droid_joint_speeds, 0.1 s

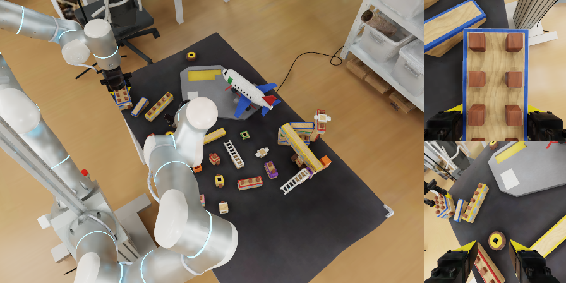R joints 32 -44 1 123 -28 66 21, 470 65 134, -1 53 -85, 65 -64 -40, 46. L joints 5 -2 21 124 58 41 93, 383 449 25, 1 0 -100, -97 26 -1, 63. Camera 181 -611 1260, 28 41 -87, 83 -56 0

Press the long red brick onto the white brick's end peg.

[0.41, -0.35, 0.03, -0.23, -0.37, -0.69, -0.38, 0.45, 0.00, 0.00, 0.00, 0.00, 0.00, 0.00, 0.00, 0.73]
